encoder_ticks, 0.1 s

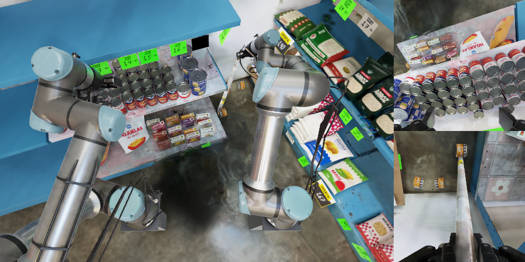R joints 81 -43 77 -149 -68 -24, 855 -200 573, 44 31 -84, -38 91 14, 28. L joints 73 -127 112 -102 -82 -16, 367 375 932, 47 1 -88, -3 100 0, 88. Camera -148 40 1589, 45 1 -89, 0 -100 -2
2970,1558,2927,353,1276,1776,28,2881,601,3328,884,1121,1866,88

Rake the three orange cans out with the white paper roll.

2963,1528,2953,394,1262,1754,0,2881,601,3328,884,1121,1866,88
